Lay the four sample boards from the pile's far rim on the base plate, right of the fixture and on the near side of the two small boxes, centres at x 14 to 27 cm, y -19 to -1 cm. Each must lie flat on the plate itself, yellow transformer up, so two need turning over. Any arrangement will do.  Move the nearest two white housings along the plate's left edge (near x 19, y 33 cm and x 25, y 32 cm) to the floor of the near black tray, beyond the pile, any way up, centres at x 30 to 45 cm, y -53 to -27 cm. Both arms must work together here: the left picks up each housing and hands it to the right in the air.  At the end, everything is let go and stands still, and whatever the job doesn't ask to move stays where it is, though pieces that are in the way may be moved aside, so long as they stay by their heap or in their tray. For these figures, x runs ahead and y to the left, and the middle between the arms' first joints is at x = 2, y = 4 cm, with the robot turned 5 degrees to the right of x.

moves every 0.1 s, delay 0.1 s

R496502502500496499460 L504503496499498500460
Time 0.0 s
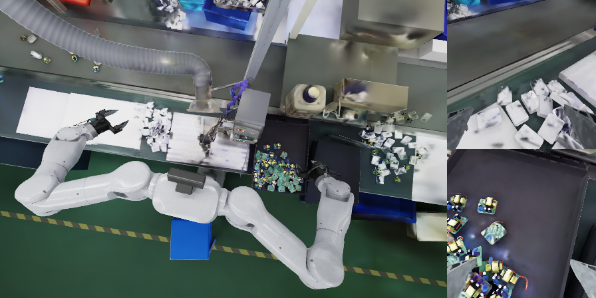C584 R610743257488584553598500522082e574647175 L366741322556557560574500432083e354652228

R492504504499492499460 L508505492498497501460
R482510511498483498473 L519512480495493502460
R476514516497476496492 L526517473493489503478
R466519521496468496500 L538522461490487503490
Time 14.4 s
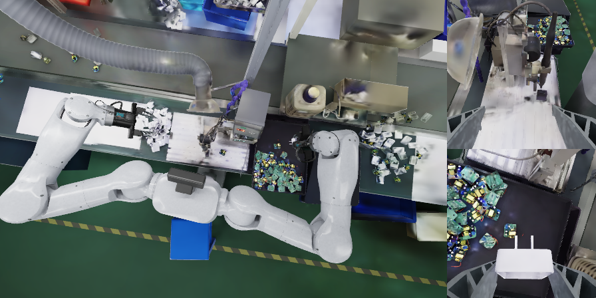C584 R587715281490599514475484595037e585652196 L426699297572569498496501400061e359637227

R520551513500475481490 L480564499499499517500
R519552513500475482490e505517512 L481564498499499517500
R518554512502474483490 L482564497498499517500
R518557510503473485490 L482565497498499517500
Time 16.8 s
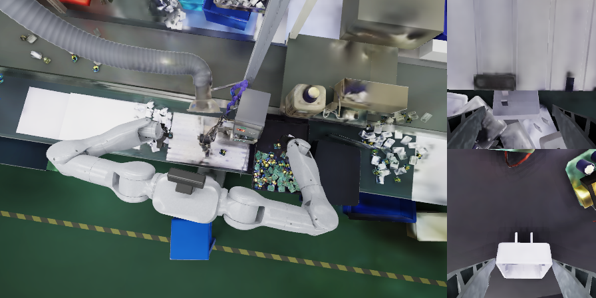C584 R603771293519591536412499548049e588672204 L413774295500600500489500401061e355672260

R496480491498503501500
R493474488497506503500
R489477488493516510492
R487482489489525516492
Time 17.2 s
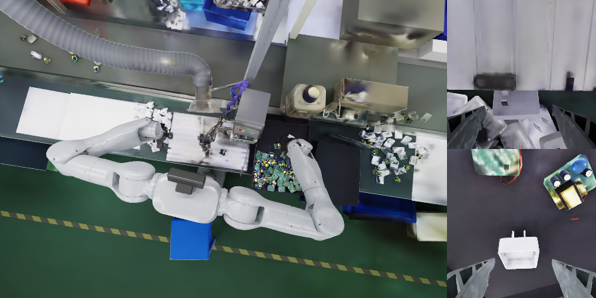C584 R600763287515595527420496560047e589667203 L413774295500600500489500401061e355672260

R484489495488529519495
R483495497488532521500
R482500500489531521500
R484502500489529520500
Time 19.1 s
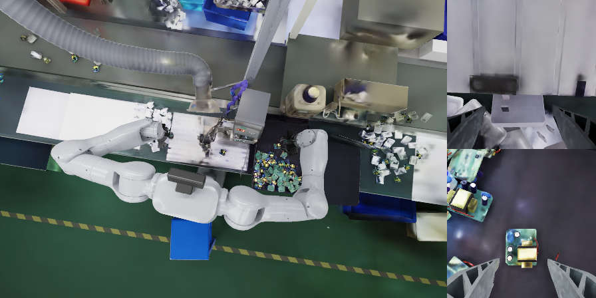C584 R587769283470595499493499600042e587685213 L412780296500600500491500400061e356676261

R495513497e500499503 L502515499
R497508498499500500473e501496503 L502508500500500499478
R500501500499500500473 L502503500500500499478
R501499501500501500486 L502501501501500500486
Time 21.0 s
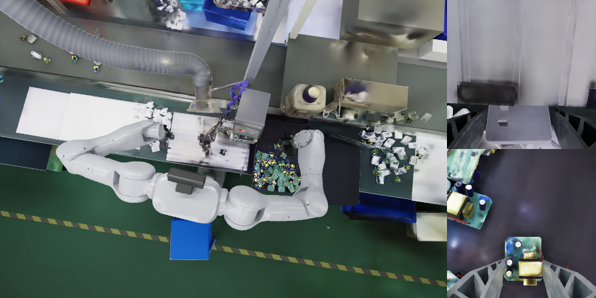C584 R585772282469595497494501600028e587685214 L412784296500600499492499400053e357678262

R498463500501501500490 L503464503501499498490
R489470493502504501490 L503456505502498493490
R480481486501508502490 L502453506503496490490
R465493471499512503490 L498447508503493486490
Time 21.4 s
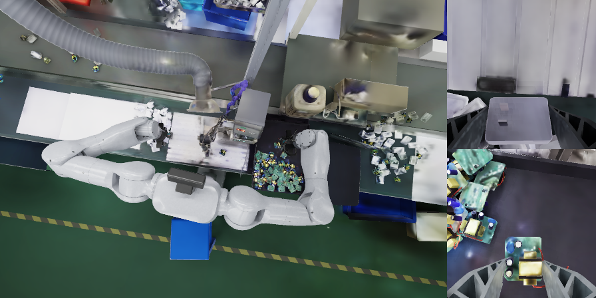C584 R580761282467594501499499600028e588676209 L414770295508600499495499400053e355665258

R454499464500515504490 L500442508503491481490
R450503455498515505490 L495441510503490481490
R449503454498516505490 L496442508503490481490
R445503460499516504490 L495451507503491485490
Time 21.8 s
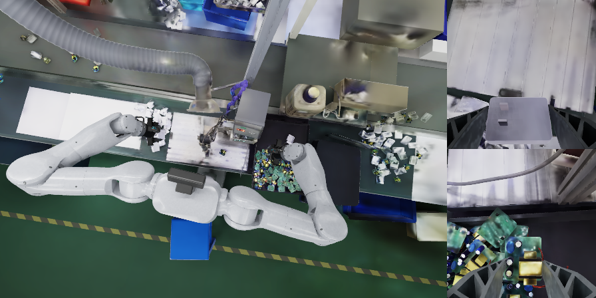C584 R558760269460591513526497597028e587658199 L416743297541591504510500400053e356642242

R441504464498515504490e492477487 L495461506502492488490
R437508479499511504490e499503495 L498474504501495492490
R434510496501508503490 L497484504501497495490
R430513500499504499490 L499493502
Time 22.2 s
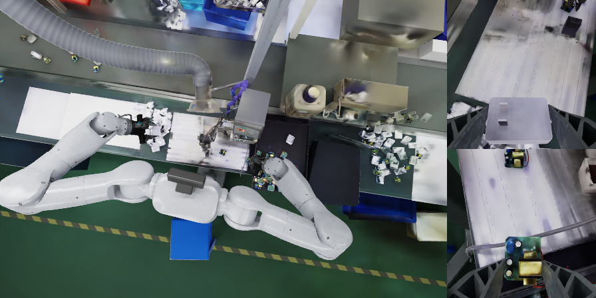C584 R537763260461590520543499590028e586653197 L415732299551585508517499401053e359635233

R428516497496501495490 L499498501
R432515497496499495490
R438514497496498495490
R458516499497498498490
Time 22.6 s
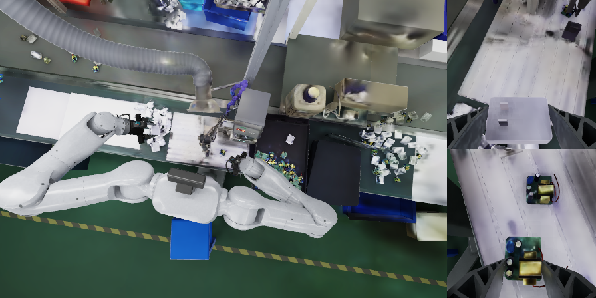C584 R515771259473595516546499589028e588675204 L415731299552585509518499402053e359635232

R471517500
R491517500
R496513498
R498507499
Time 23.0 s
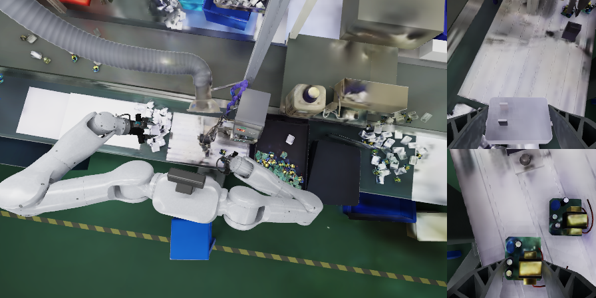C584 R506778260472595514545500589028e585690210 L415731299552585509518500402053e359635232

R499503499
hold
hold
hold
R500500500500500500514 L502495500501500499490
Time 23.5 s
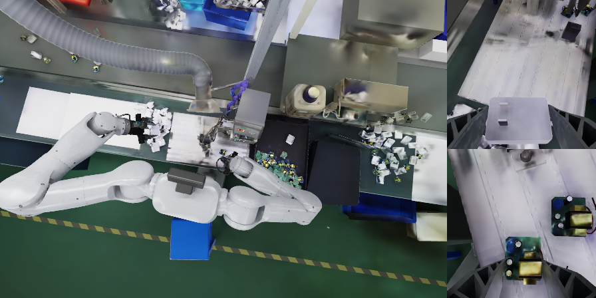C584 R505778259472595514545500589028e585691210 L415731299552585509518500402053e359635231

R500500500500500500513 L504489500502501498490
R501494499501500501509 L510476500503502496490
R503488499 L514465502505502494490
R514479500502501504500 L518452503507503491490
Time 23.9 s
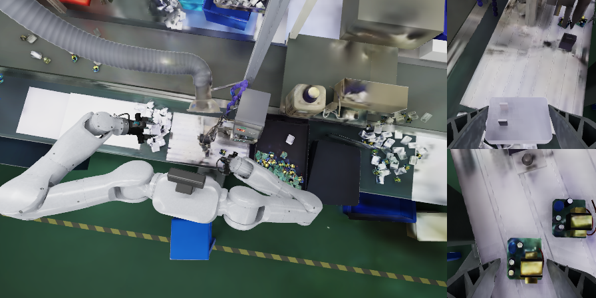C584 R505776259471595514545500590040e586686208 L419722299558581511516502401053e361634226

R522473501503501506500 L522444502508504489490
R545477503504501505500 L523441503510504489490
R558481506505500506500 L523440503510504489490
R573486503503501501500 L525440501511505489490
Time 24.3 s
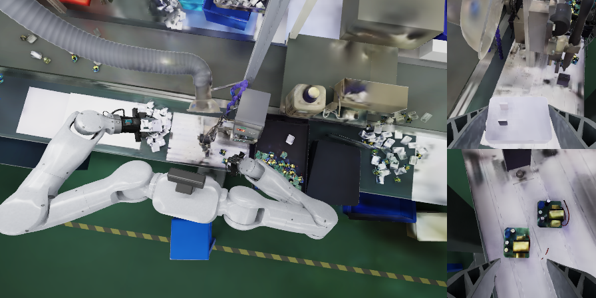C584 R514767260459589519544502590040e588669202 L428701299570569515513509401053e363634218

R575486499501502499500 L527441501513507489490
R564480498502501499500 L533447498519512489490
R554474499503500498500 L538452496524517490490
R536458503505499498514e479464476 L545463491529522491490
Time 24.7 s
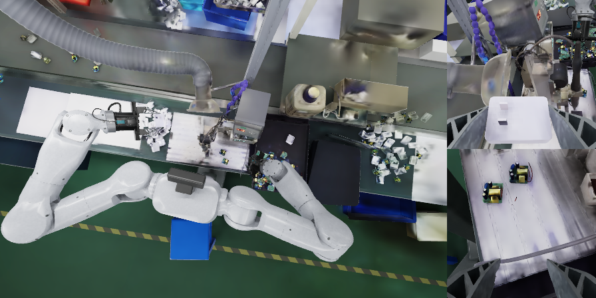C584 R538759259455587521544500590040e584647194 L440678299583553519502530405053e361640215

R524445507507498498514e474464471 L548471489534525492490
R515436511510497499507 L548483485535527494490
R512434511510497499500 L546491485536527495490
R511434511510497499500 L545495484536527495490
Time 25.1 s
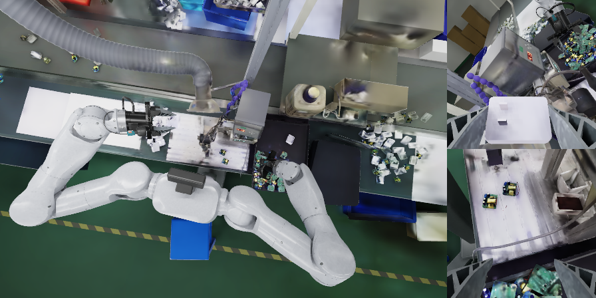C584 R546734261453583529539491591054e572633183 L461668295593535508475578442053e355651228

R510434511510497499500 L543497484536526495490
R510435510510497499500 L542497484537524494490
R510435510510497499500 L541498484538523493490
R506434511512495498500 L541499483539523492490
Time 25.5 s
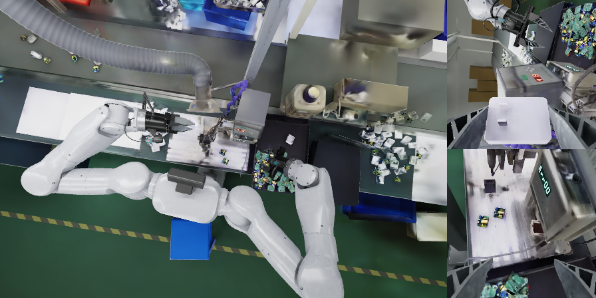C584 R548707265450578536535480592054e562628173 L478667290596528493472596504053e354660249

R502434512514492497500 L540500483541522490490
R491438512518487496500 L539500484542521489490
R482442512521482494500 L538502484543521488490
R474453511522479493500e508522491 L538502486542520487490
